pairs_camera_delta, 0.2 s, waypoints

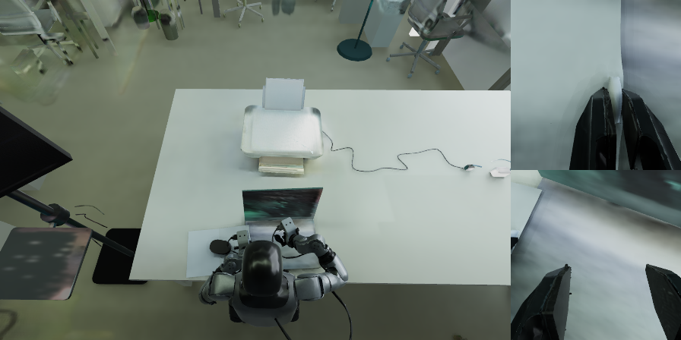R 115 285 1126, -42 -3 91, 86 -33 39, 55. L -31 336 1166, 9 -14 99, 97 -20 -12, 9. Camera 1204, -1 -51 -86

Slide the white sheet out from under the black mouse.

R: position x=+1 y=-1 z=+0 rotation rx=+0.1 ry=+0.1 rz=+0.1 grip=-1 | L: position x=+1 y=-1 z=-2 rotation rx=+0.5 ry=+0.8 rz=-0.1 grip=-9
